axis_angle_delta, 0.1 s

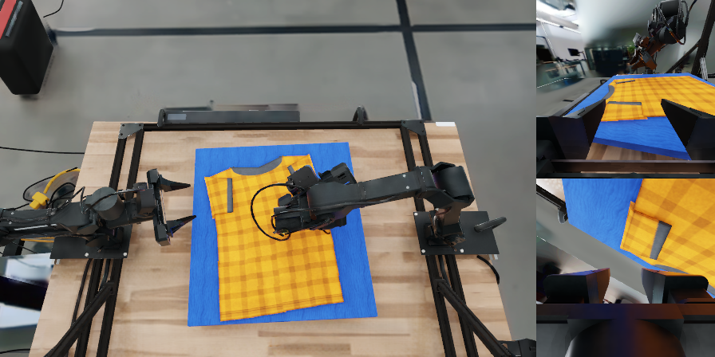R 101 -100 180, 78 0 -62, -33 84 -42, 36. L 49 215 171, 24 -97 -10, -97 -23 -8, 80. Camera -305 13 1019, 44 0 -90, -1 -100 -1

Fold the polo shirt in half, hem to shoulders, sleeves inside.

right position: -1.1 -2.8 1.9; rotation: -0.08 0.90 0.42 6.1; gripper: 3.6
left position: 0.0 0.0 0.0; rotation: 0.68 -0.66 -0.30 0.1
